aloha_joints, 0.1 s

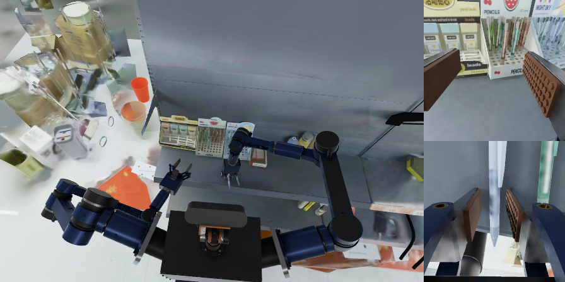R joints 0 78 -68 96 72 59, 382 -65 14, 0 2 -100, 18 -98 -2, 24. L joints 64 51 -123 59 79 -111, 386 169 136, 92 -33 -21, -34 -94 0, 58. Camera -187 9 1272, 54 2 -84, 8 -100 2
[1.112, 0.898, -2.144, 1.030, 1.378, -1.930, 0.77, -0.005, 1.354, -1.188, 1.683, 1.265, 1.028, 0.32]

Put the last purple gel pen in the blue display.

[1.112, 0.898, -2.144, 1.030, 1.378, -1.930, 0.79, -0.008, 1.355, -1.188, 1.679, 1.261, 1.029, 0.27]
